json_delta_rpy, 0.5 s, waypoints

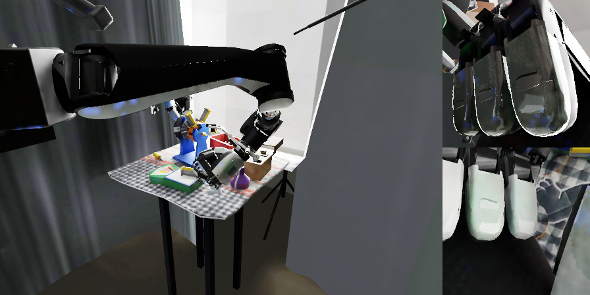R 332 -93 85, 36 70 -61, 79 12 60, 30, tips 52 101 66, 58 49 73, 21 78 1, 33 77 -15, 45 76 -30. L 512 155 150, -26 -79 -55, 96 -17 -21, 12, tips 28 -99 67, 31 -62 74, 12 -85 1, 27 -83 -11, 43 -81 -24. Camera -200 -564 416, 75 55 -37, 59 -81 0

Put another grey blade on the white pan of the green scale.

{"right": {"position": {"x": 7.1, "y": -9.8, "z": 15.4}, "rotation": {"roll": -13.5, "pitch": -26.6, "yaw": 33.5}, "grip": 0.37, "thumb": {"thumb_x": 0.0, "thumb_y": -0.8, "thumb_z": -0.2}, "index": {"index_x": 0.0, "index_y": 0.6, "index_z": -0.2}, "ring": {"ring_x": -0.1, "ring_y": 0.0, "ring_z": -0.1}}, "left": {"position": {"x": -1.8, "y": 0.3, "z": -2.9}, "rotation": {"roll": 0.3, "pitch": 0.0, "yaw": -0.3}, "grip": 0.00, "thumb": {"thumb_x": -0.1, "thumb_y": -0.3, "thumb_z": 0.1}, "index": {"index_x": 0.0, "index_y": -0.6, "index_z": -0.2}}}
